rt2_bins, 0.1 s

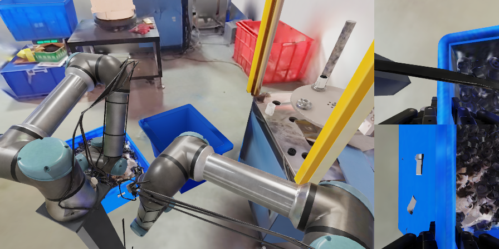R 349 392 211, 37 60 -71, 39 60 70, 30. L 183 504 222, -37 -4 -93, 53 82 -24, 24. Camera -193 -134 1236, 69 29 -66, 38 -92 0

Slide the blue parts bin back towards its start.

0 128 129 127 129 128 128 137 128 128 127 128 128 128 139
